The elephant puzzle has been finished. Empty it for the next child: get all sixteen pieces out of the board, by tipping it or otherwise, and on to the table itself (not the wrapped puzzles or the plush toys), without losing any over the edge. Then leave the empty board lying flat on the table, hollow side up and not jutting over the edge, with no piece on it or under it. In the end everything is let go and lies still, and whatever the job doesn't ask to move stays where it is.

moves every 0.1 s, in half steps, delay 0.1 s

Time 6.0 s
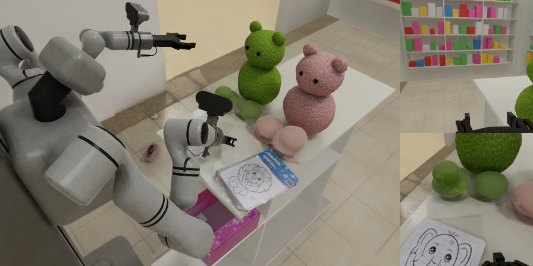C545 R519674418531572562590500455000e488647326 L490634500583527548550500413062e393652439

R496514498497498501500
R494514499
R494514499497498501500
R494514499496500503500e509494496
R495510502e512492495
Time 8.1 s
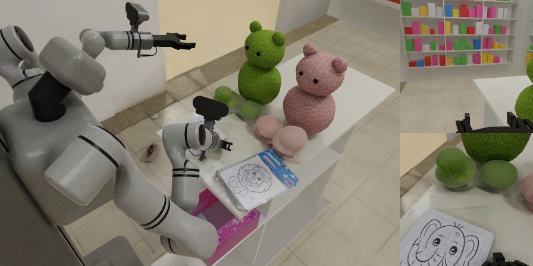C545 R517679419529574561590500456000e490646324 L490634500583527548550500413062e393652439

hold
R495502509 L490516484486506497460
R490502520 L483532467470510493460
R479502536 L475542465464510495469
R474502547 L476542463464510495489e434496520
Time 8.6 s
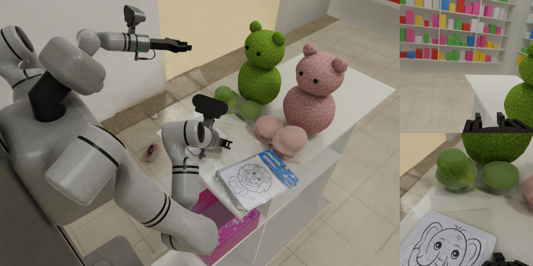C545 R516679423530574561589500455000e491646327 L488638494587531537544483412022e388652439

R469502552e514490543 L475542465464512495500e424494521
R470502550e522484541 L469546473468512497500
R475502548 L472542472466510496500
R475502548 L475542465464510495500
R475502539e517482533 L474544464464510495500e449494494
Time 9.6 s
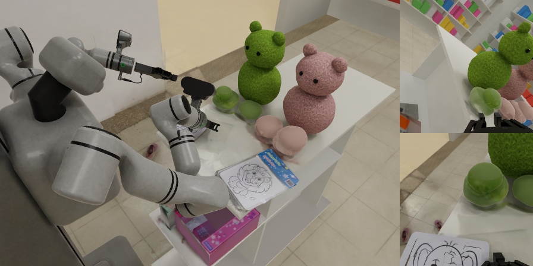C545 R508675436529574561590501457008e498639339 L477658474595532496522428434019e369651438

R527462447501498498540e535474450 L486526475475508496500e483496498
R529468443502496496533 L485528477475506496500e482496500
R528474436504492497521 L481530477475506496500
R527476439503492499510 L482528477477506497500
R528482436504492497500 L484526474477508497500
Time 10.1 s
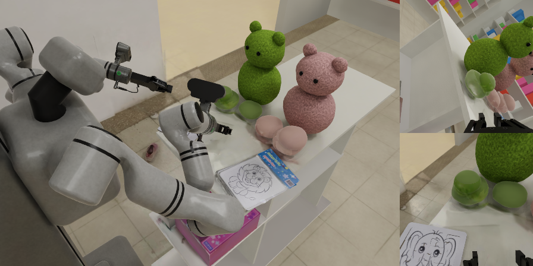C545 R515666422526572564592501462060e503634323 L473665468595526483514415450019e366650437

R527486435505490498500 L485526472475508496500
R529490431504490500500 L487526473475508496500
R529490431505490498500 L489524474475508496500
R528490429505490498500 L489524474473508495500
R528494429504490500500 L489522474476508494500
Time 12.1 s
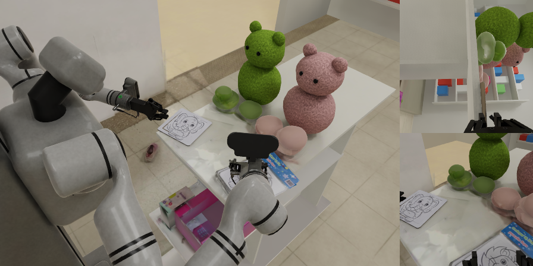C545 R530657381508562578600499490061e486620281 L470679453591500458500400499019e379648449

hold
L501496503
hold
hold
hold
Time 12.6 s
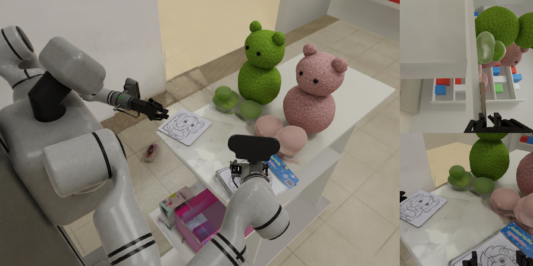C545 R530658381508561579600500490061e485620280 L470679454591500458500400500019e381647450

hold
L514500494500502500500
L529500488500504500500
L536500483500506500500
L535500480
L521502486501504503494
L506502492502502501494
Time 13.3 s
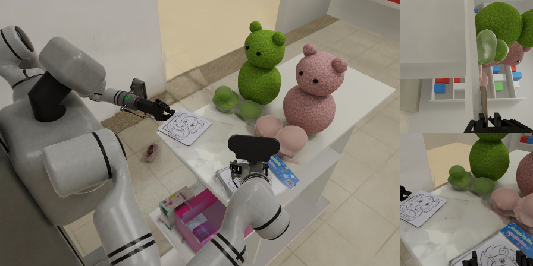C545 R530658381508561579600500490061e485620280 L477678451590500456500400500017e385647451

L502502496500502500491
L499504497499500502492
L501502498500500500494
L498502499500500500495
hold
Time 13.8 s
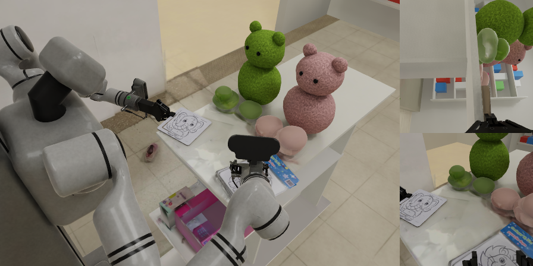C545 R530658381508561579600500490061e485620280 L477679451590500456500400500003e385647451

hold
hold
L500502500500500500504
L501490498
L503476495
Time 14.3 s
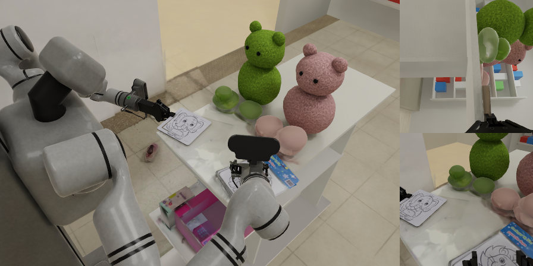C545 R530658381508561579600500490061e485620280 L478678451589500455500400501003e384647450

L512468490
L523466485
L517478489
L505494496
L499504502
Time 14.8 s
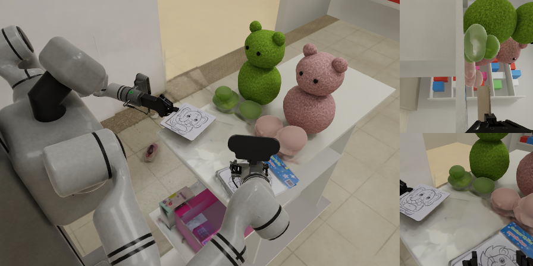C545 R530658381508561579600500490061e485620280 L481671449589500455500400500003e381650445

hold
hold
L520490483488504510490
L541478465477508519498
L530480473488506510498
L532482474488506510498
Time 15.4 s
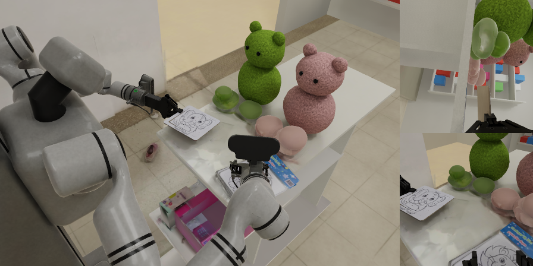C545 R530658381508561579600500490061e485620280 L486669444588502452508401510003e383650445

L542482466479506519498
L550476456478510520498
L548480459478510520498
L547484461478510520498
L544486462478510520498e528484528
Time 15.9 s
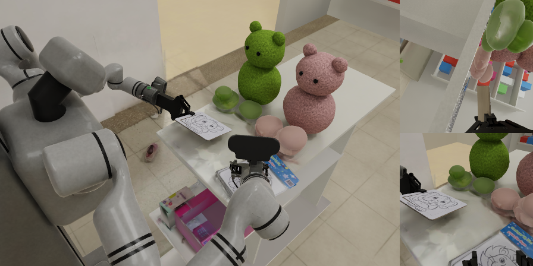C545 R530658381508561579600500490061e485620280 L496665435583508445530410531003e388649447

L542488463477510522498e531480532
L539490473479508523498
L537490476479508523498
L530490477480508521498
L519492485489506512498
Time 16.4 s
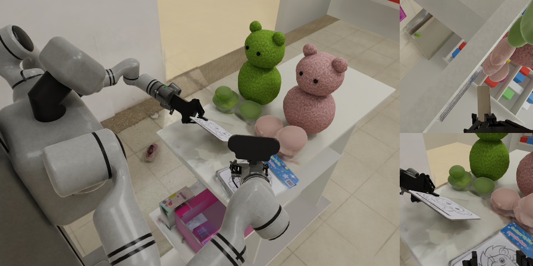C545 R530658381508561579600500490061e485620280 L506664427576513436551427546003e396644452

L515492488489506512498
L514494487486506518498
L513492489488506514498
L508494493495504506498
L509496496492504512498
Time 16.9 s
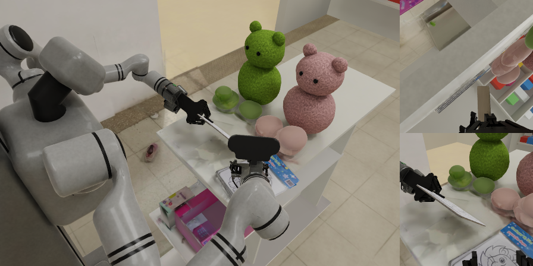C545 R530658381508561579600500490061e485620280 L509663424572515432560438550003e404640455

L511496492485506520498
L511494492487506516498
L508494493486508518498
L507494495481508524498
L508492497472500533498
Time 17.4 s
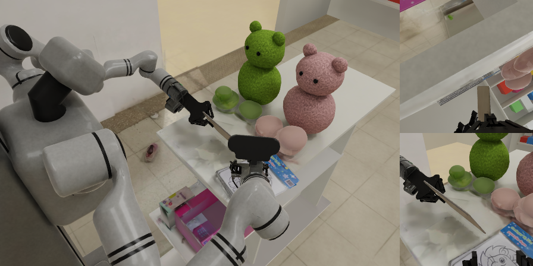C545 R530658381508561579600500490061e485620280 L510664422564518426573458554003e411635457

L505492498466494541498
L502496501456488551498
L502496501448486561498
L502496501445484564498
L501496503445484564498
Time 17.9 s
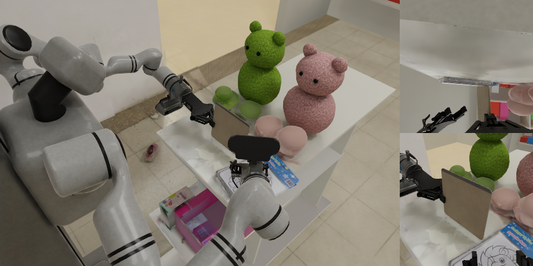C545 R530658381508561579600500490061e485620280 L511663422563518425571526566003e415631458

L501496503456488550498
L501498503466490539498
L502496501483496520498
L502496501
hold
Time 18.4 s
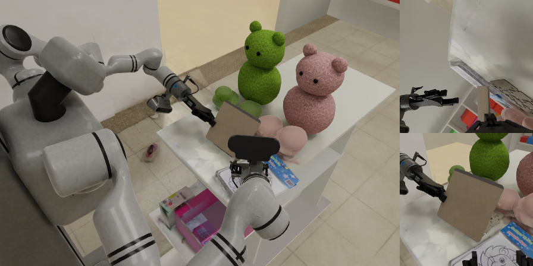C545 R530658381508561579600500490061e485620280 L511663422563518425553561559003e415631458

hold
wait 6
L500500500517504480498
L500500500535510457498
L499504502550512442498
L497506501556514434498
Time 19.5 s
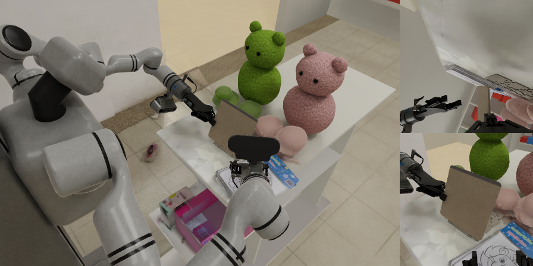C545 R530658381508561579600500490061e485620280 L511662422563518425571527566003e415631458

L499502502552514439498
L499506502544512449498
L495498504536508465498
L493492505530502477498
L487490516530500477498
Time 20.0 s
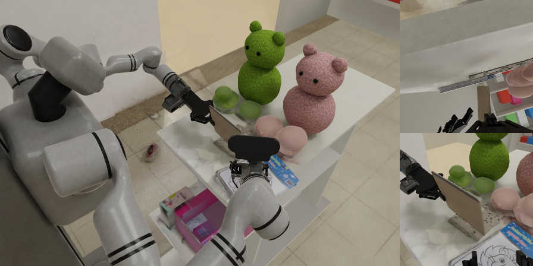C545 R530658381508561579600500490061e485620280 L511660422564520426576469557003e411633458

L482496522530500477498
L476498526530500477498
L473500527532500478498
L469504529532502478498
L466506532530502477498
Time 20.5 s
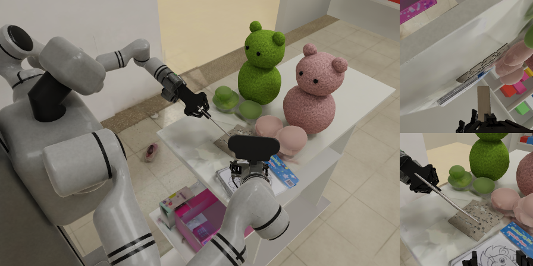C545 R530658381508561579600500490061e485620280 L505658427568525431566438543003e401636460

L462510534529502479498
L460512534529504479498
L460512534531504480498e467512494
L460514534530504482498
L463516528528506481498
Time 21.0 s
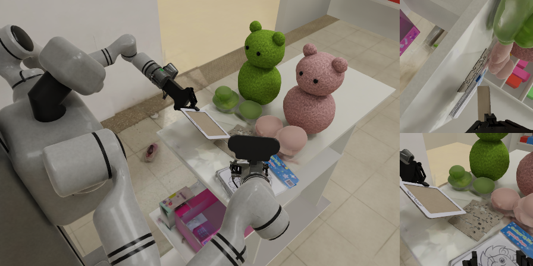C545 R530658381508561579600500490061e485620280 L496660435571529435552417520003e392638461

L464518526528506481498
L467518528528506481498
L471520521525506482498
L481516515516502490498
L485516512514502491498
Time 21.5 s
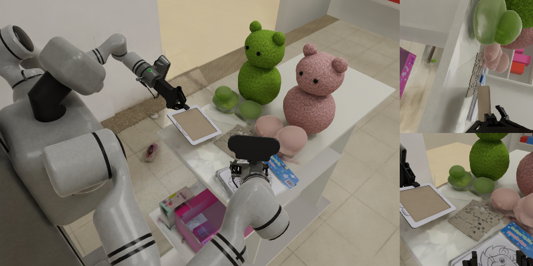C545 R530658381508561579600500490061e485620280 L488663440572532438538408497003e386640460

L487516511518506487498
L488516510514504489498
L492512507510502494498
L494514508513504493498
L495516506516506490498
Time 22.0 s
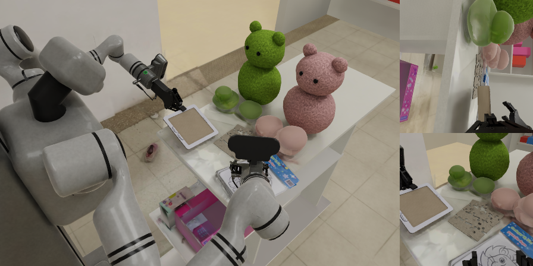C545 R530658381508561579600500490061e485620280 L486666442572533439528406482003e385640460

L495518506517504489498
L495512504511504492498
L496508503
hold
hold
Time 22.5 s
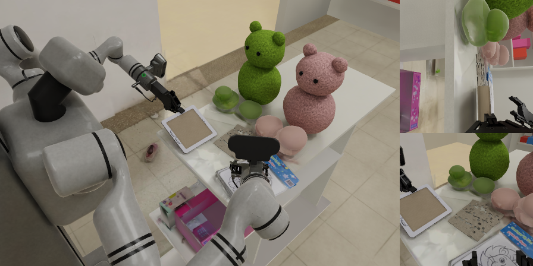C545 R530658381508561579600500490061e485620280 L485668442572534439522406474003e384640459

hold
L500500500501498498514
L500498500500498500510
L498516504511500510507
L497534505522500518500
L497536505528500519500
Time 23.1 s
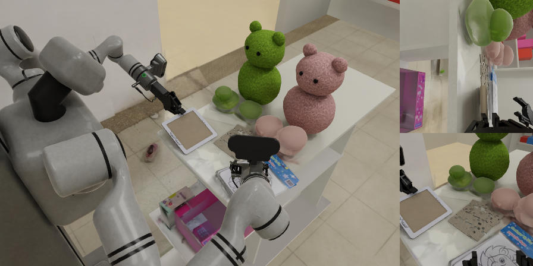C545 R530658381508561579600500490061e485620280 L485672443570543442529410468012e384640460

L497534505528500519500
L486516518518502509500
L478500529506502501500
L467472542500498500518
L461446545500498500518
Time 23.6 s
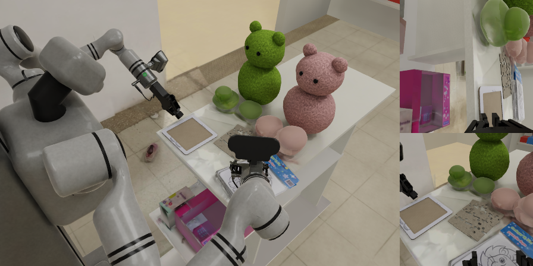C545 R530658381508561579600500490061e485620280 L481674448565555448535417457019e382635464

L460426551502500501540
L458420550502500501533
L466424543502500501521
L470434536502500501505
L483462520
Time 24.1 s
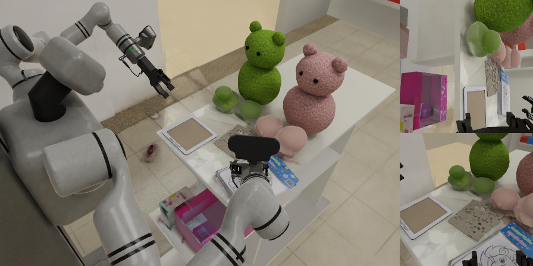C545 R530658381508561579600500490061e485620280 L472655459565555448535417457061e378627471

L495488506
hold
hold
hold
hold
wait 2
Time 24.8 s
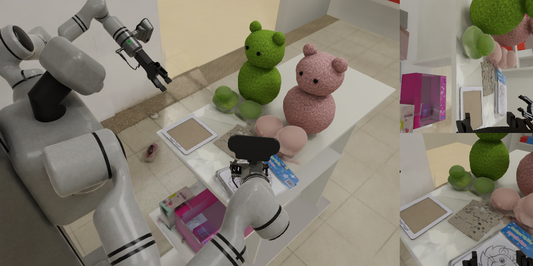C545 R530658381508561579600500490061e485620280 L471653460565555448535417456061e377624472

hold
hold
hold
hold
hold
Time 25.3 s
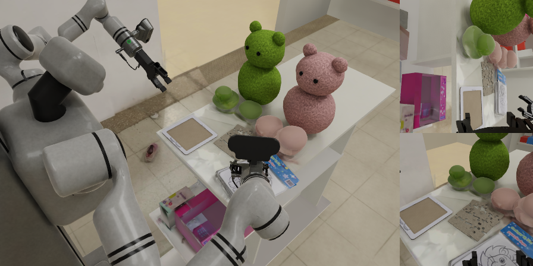C545 R530658381508561579600500490061e485620280 L471653460565555448535417456061e377624472

hold
hold
hold
hold
hold
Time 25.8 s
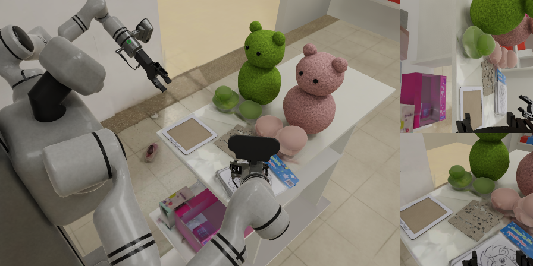C545 R530658381508561579600500490061e485620280 L471653460565555448535417456061e377624472

done
